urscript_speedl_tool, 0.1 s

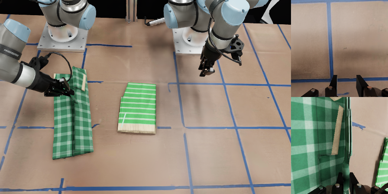R -275 741 434, 61 78 13, 76 -63 16, 11. L 293 659 519, 0 100 0, 0 0 -100, 32. Camera 810, 6 86 50, 100 -7 0

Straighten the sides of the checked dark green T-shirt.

speedl(in_tool([0.002, -0.055, 0.024, -0.31, 0.01, -0.04]), a=5) # right
rq_move(255) # right
speedl(in_tool([0.000, 0.000, 0.000, 0.00, 0.00, 0.00]), a=5) # left
rq_move(163) # left
